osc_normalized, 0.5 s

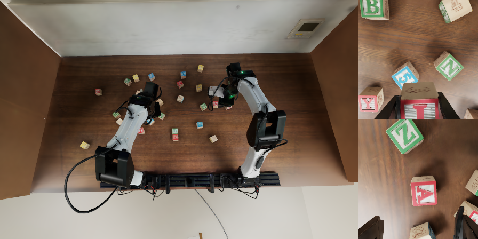R 403 -169 83, -1 21 -98, 99 -11 -3, 62. L 329 190 116, 20 7 -98, 23 -97 -2, 29. Camera 38 53 933, 30 0 -95, -1 -100 0

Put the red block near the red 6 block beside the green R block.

[-0.004, 0.007, 0.000, 0.009, 0.005, -0.011, -0.26, -0.245, -0.347, -0.072, 0.001, 0.001, -0.184, 1.00]
